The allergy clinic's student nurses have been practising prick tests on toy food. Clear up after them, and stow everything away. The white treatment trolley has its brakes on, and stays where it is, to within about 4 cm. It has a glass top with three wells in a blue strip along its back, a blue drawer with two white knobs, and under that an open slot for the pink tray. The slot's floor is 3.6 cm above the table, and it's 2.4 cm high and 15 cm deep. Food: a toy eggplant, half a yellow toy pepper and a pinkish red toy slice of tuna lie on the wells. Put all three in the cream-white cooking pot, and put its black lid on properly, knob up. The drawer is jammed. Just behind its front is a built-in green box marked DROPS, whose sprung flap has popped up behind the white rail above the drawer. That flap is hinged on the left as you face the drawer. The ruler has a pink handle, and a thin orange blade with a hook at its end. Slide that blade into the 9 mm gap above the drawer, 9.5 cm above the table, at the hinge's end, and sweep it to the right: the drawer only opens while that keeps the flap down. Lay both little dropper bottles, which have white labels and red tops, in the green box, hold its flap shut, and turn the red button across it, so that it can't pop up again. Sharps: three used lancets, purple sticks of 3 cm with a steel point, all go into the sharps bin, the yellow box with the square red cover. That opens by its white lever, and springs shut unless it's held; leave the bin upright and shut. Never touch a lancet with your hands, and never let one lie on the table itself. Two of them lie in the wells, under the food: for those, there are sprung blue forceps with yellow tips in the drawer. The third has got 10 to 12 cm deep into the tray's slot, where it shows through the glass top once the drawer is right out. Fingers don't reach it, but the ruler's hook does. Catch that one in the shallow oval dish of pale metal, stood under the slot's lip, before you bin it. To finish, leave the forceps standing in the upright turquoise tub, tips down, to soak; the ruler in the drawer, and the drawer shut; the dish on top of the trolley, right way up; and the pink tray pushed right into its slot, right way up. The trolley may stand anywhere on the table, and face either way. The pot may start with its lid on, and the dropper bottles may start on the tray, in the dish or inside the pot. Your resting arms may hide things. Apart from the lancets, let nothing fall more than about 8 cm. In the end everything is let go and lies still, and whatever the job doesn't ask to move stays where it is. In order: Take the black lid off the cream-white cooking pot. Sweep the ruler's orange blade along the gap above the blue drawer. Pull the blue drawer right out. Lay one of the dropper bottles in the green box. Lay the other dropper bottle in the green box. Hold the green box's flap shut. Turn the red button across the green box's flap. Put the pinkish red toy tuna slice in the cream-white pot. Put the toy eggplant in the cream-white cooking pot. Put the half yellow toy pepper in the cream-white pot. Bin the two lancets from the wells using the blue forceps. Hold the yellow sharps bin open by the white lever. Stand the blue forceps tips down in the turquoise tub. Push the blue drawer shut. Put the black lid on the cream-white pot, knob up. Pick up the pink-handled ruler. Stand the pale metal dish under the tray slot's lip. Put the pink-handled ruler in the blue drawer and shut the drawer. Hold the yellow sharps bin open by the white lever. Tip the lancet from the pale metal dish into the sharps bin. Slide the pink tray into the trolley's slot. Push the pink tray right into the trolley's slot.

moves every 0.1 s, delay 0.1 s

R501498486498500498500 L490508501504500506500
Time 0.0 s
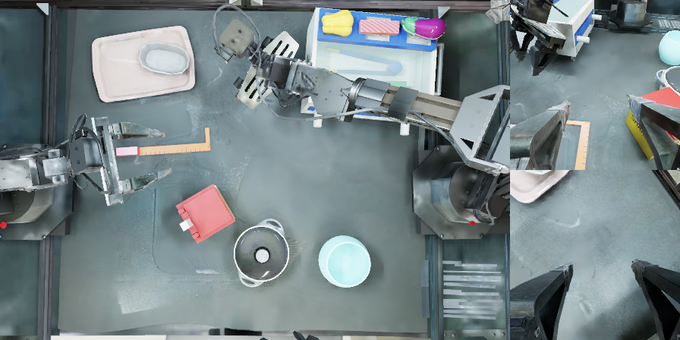C587 R501698315463585538560491579058 L465672266594528518520495402058

R503496472497499496500 L479517502509500512500
R502492460496498496500 L473521502510501516493
R499485455496498497500 L472522501509501517493
R499484456496499497500 L471523500507503518492
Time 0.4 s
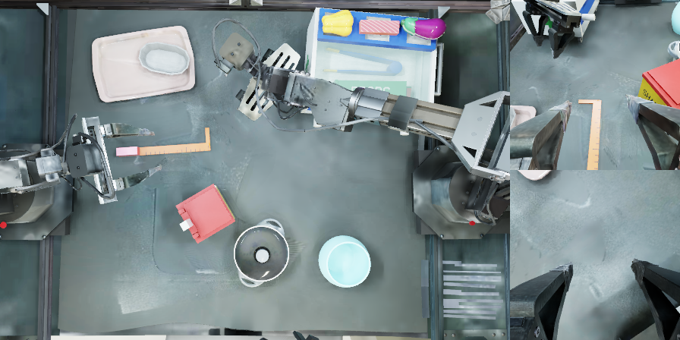C587 R503699306468589533559491580058 L457679268589540522520510402054

R500484457496499497500 L470524499504503519495
R499485457496499498494 L469524501502503519493
R498484458497499498494 L468524503501502519495
R499485458496499498495 L469523502499503519495
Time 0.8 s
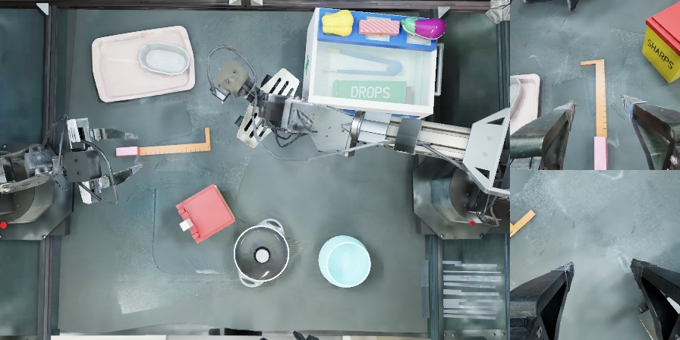C587 R503696290474592528558492581053 L445688269577561521511519402044

R499485457496499498500 L470522503498503518500
R499485458496499498500 L471522502492501517500
R499486457496498497500 L471522502488499515500
R498485457496498498500 L474519502484496512500
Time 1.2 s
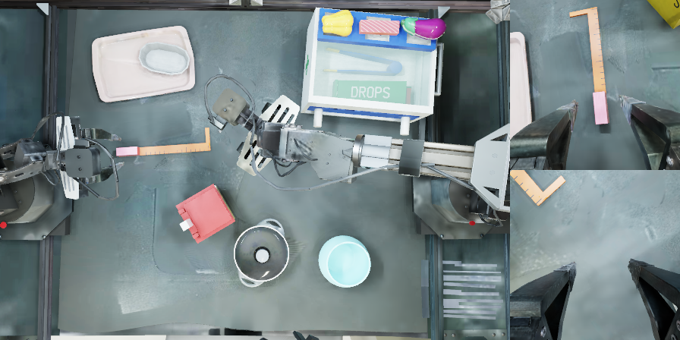C587 R505695276480595522556493583052 L433698269561578514503516401042

R497483458496499499500 L477517502481494510500
R496482457496499499500 L488508501487496505500
R496483456496499499500 L498501500493498501500
R496485457496499498495 L504497500
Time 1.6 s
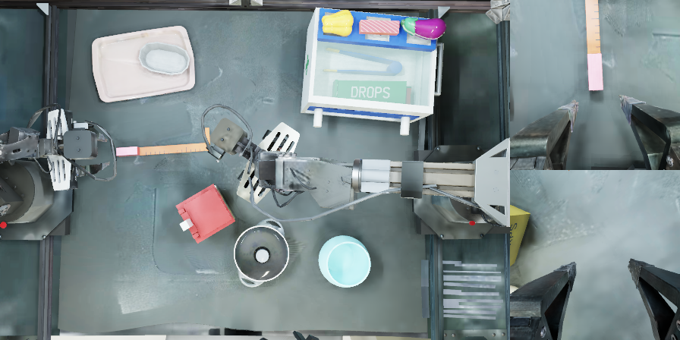C587 R506693262485597517555494584052 L426703270553585504508500400042

R497487457496499498495 L504496501
R497488457496499497500 L504496502
R497490456496498497500 L504496501
R498491456496498497500 L503497501
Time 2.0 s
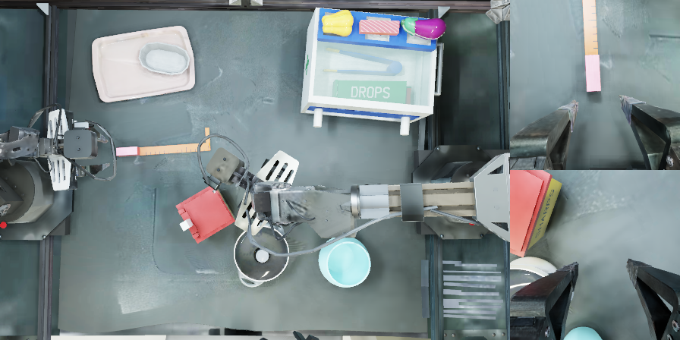C587 R507690248490599512553495585047 L427702270553585504508499400042

R498491456495499497500 L502498500
R498490456496499497500
R498490457496499497500
R499490459496499497500
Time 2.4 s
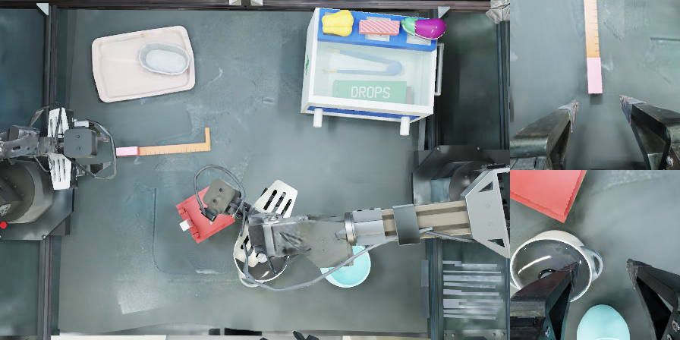C587 R507688234495600506552497585047 L427702270554584504508500400042

R498492464496499497500
R498492470497499498500
R497493481
R497493484498500501500
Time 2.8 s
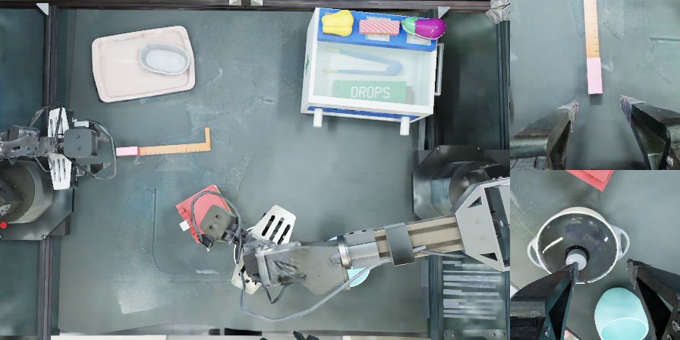C587 R508687224500600503551498586047 L427702270554584504508500400042

R497493484498500501500
R497493484
R497492484499499500500
R497493486
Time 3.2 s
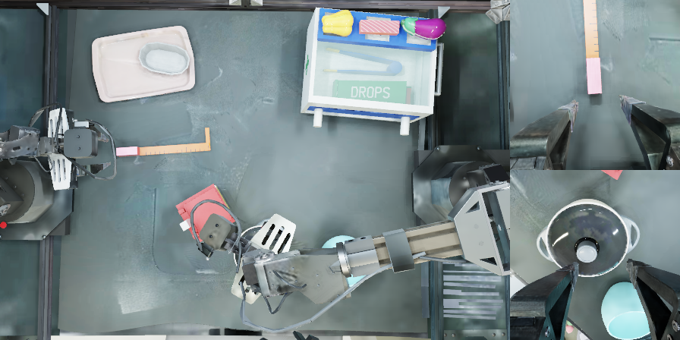C587 R508686220501600501551499586047 L427702270554584504508499400042

R497493487499500501500
R497494487498500501500
R497494487
R497494491
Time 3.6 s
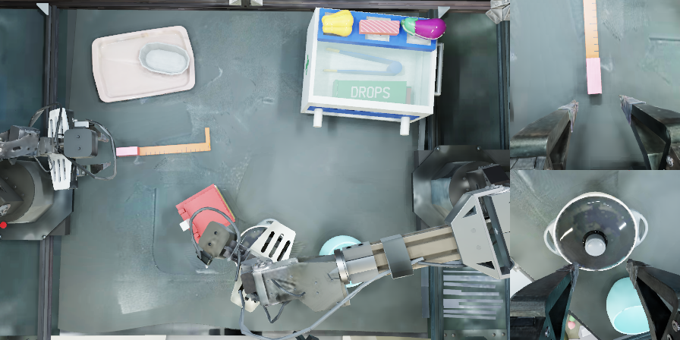C587 R508685218501600500551499586047 L427702270554584504508499400042

R498495492
R497495494
R497495495
R497495495
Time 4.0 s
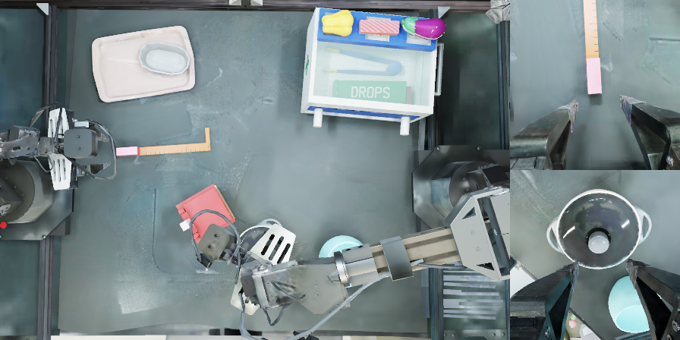C587 R508685217502600500551500586047 L427702270554584504508499400042

R497495495
R497495496
R499497497
hold
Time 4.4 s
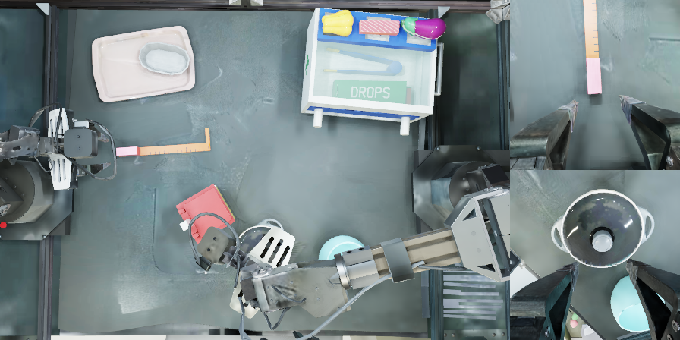C587 R508684215500600499551500586047 L427702270554584504508499400042

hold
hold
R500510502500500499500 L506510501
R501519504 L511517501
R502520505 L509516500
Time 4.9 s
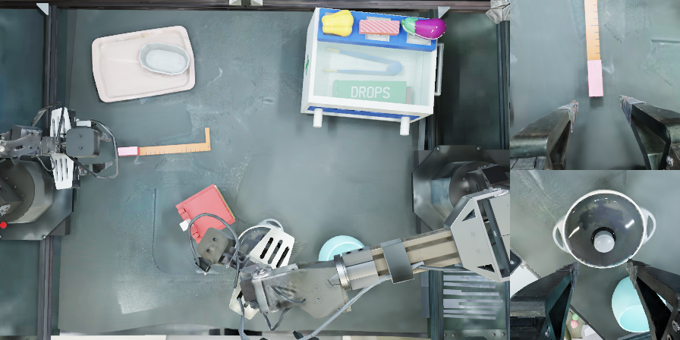C587 R507685215500600499551501586047 L430704270554584504507500400042

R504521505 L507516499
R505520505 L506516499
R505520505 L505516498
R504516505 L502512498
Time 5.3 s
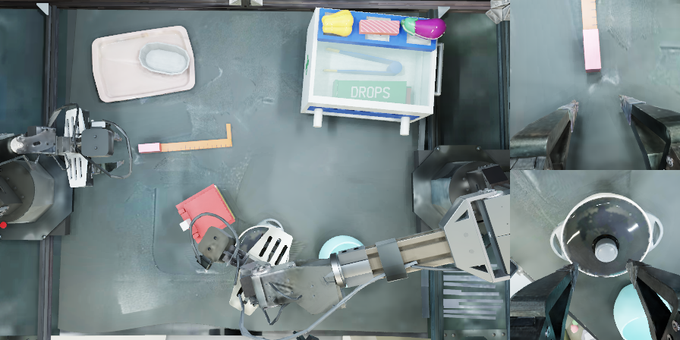C587 R507690215499600499551501586047 L433708271554584504507500400042

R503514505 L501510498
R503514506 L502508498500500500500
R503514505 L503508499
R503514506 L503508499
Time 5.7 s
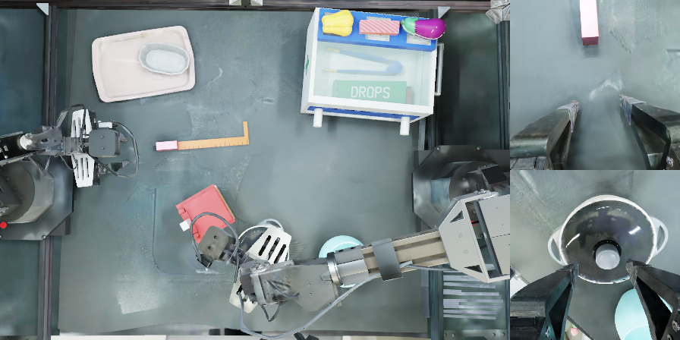C587 R507693215499600499551501586047 L435711271554584504507501400042

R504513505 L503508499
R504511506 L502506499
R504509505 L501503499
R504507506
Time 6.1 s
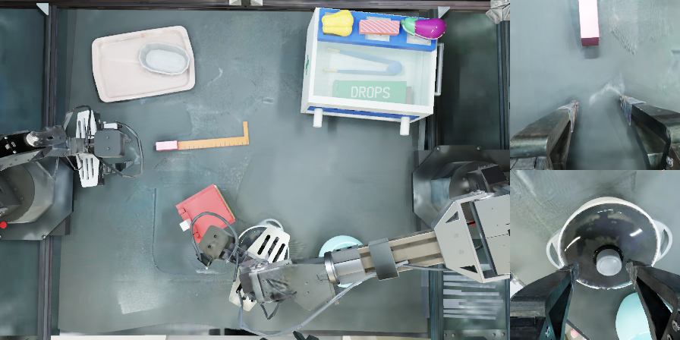C587 R507695215499600499551501586047 L436713271554584504508500400042

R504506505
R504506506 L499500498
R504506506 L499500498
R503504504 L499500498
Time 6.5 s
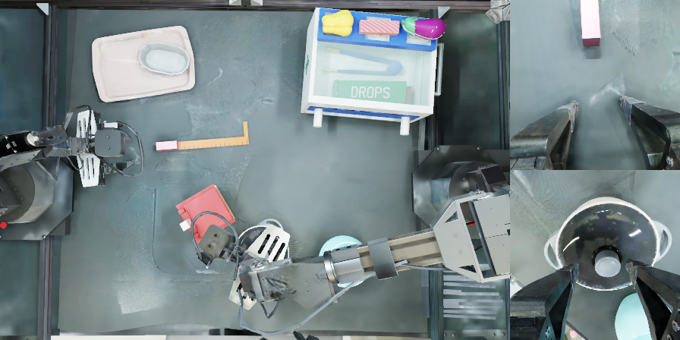C587 R507696216500600499551501586047 L436713271554584504508500400042

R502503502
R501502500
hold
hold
